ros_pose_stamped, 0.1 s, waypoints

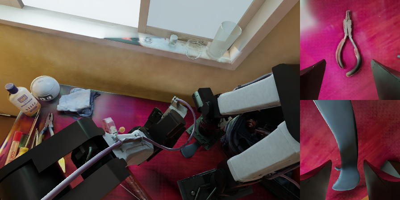R 146 -314 52, -13 -25 -96, -91 -36 22, 53. L 224 -186 62, 43 -54 -72, -78 -62 -1, 77. Camera 57 5 686, 43 -26 -87, -28 -95 15
right_pose: {position: {x: 0.1456, y: -0.3141, z: 0.0518}, orientation: {x: 0.825, y: -0.546, z: 0.017, w: 0.143}}
right_gripper: {position: 0.0530}
left_pose: {position: {x: 0.2242, y: -0.1859, z: 0.0618}, orientation: {x: 0.834, y: -0.405, z: 0.337, w: 0.160}}
left_gripper: {position: 0.0771}

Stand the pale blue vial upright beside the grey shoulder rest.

right_pose: {position: {x: 0.1552, y: -0.3168, z: 0.0668}, orientation: {x: 0.826, y: -0.541, z: 0.018, w: 0.157}}
right_gripper: {position: 0.0527}
left_pose: {position: {x: 0.2249, y: -0.1840, z: 0.0599}, orientation: {x: 0.835, y: -0.406, z: 0.336, w: 0.158}}
left_gripper: {position: 0.0777}
